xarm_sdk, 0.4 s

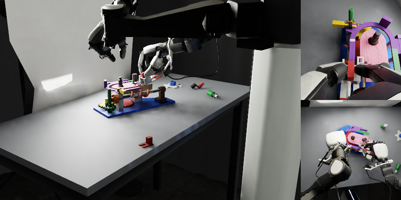R 443 6 146, 14 62 -77, 98 -19 2, 10, tips -13 -89 77, -13 -53 82, -23 -74 14, -41 -74 7, -58 -73 -5. L 454 142 231, -14 -51 -85, 87 35 -35, 21, tips 12 -96 78, 13 -48 77, 18 -72 14, 35 -73 4, 53 -71 -3. Camera -527 1046 492, 64 -71 -31, -74 -67 0
right.set_servo_cartesian([442.8, 6.1, 146.0, 178.3, -39.5, 80.1])
right.set_gripper_position(86)
right.move_thumb(-13.5, -88.9, 77.3)
right.move_index(-12.9, -53.0, 82.1)
right.move_middle(-23.1, -74.3, 14.4)
right.move_ring(-40.8, -74.2, 7.4)
right.move_little(-58.0, -72.7, -4.9)
left.set_servo_cartesian([454.2, 141.7, 231.0, -157.6, 23.3, 121.1])
left.set_gripper_position(194)
left.move_thumb(11.7, -95.5, 77.8)
left.move_index(13.4, -48.0, 76.7)
left.move_middle(18.3, -72.4, 14.1)
left.move_ring(35.3, -72.8, 4.3)
left.move_little(52.6, -71.4, -3.1)

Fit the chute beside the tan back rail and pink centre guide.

right.set_servo_cartesian([454.4, 2.2, 147.6, 177.7, -39.7, 82.4])
right.set_gripper_position(0)
right.move_thumb(-13.5, -89.0, 77.3)
right.move_index(-12.9, -52.8, 82.2)
left.set_servo_cartesian([454.2, 141.8, 231.2, -157.6, 23.4, 121.1])
left.set_gripper_position(251)
left.move_thumb(11.7, -95.3, 77.7)
left.move_index(13.5, -48.5, 76.5)
left.move_ring(35.2, -72.8, 4.2)
